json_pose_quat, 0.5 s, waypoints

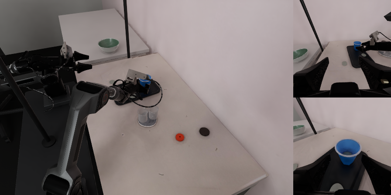R 427 140 60, 72 59 -37, 64 -77 0, 88. L 184 294 165, 97 0 -26, 0 -100 0, 94. Camera 142 -600 702, 29 67 -69, 92 -39 0
{"right": {"position": [0.427, 0.140, 0.060], "rotation": [0.192, -0.778, -0.278, -0.530], "gripper": 0.088}, "left": {"position": [0.184, 0.294, 0.165], "rotation": [0.001, -0.793, 0.003, -0.610], "gripper": 0.094}}

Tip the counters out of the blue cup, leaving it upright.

{"right": {"position": [0.454, 0.158, 0.050], "rotation": [0.193, -0.775, -0.275, -0.535]}}
